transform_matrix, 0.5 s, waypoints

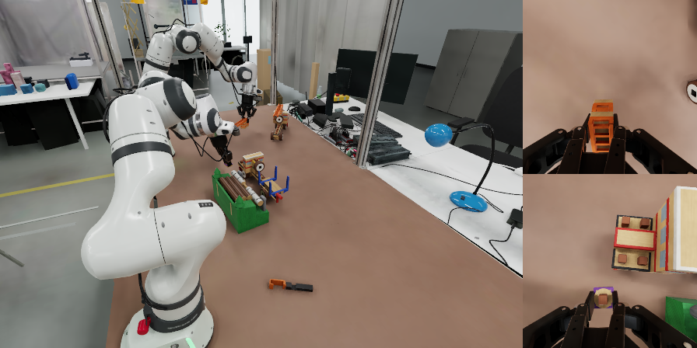R 297 163 84, 25 6 -97, 25 -97 0, 30. L 543 626 103, -19 -18 -96, 68 -73 0, 32. Camera 53 -936 716, 30 79 -53, 93 -36 0
right matrix: 0.935 0.253 0.250 0.297 0.245 -0.967 0.063 0.163 0.258 0.003 -0.966 0.084; gripper: 0.030
left matrix: 0.704 0.684 -0.190 0.543 0.660 -0.729 -0.182 0.626 -0.263 0.003 -0.965 0.103; gripper: 0.032

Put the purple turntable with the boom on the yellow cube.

right matrix: 0.937 0.243 0.250 0.297 0.236 -0.970 0.060 0.162 0.257 0.003 -0.966 0.087; gripper: 0.000
left matrix: 0.703 0.684 -0.194 0.546 0.660 -0.729 -0.180 0.626 -0.265 -0.001 -0.964 0.105; gripper: 0.000
